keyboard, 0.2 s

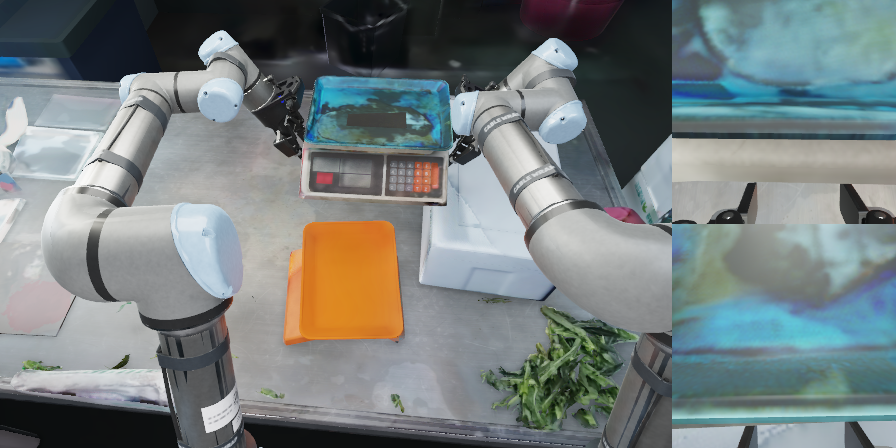R 245 723 695, -50 86 4, 10 1 99, 59. L -96 725 726, 50 86 -6, -9 -1 -100, 58. Camera 956, -2 83 56, 100 3 0

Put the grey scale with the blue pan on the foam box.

R> d12 r1 L> d12 r2
